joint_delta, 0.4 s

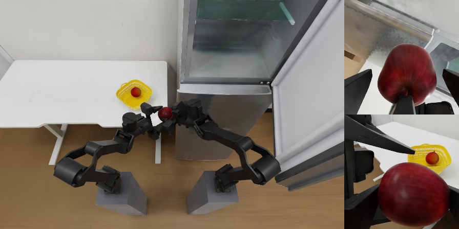R joints 30 78 36 17 -24 -4, 301 9 252, 51 77 -40, 80 -59 -11, 69. L joints -26 78 18 50 24 -111, 296 27 250, 63 -76 -17, 42 15 89, 85. Camera -161 8 964, 54 -3 -84, -2 -100 3

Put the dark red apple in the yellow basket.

R500500500500500500493 L491543524520501500500
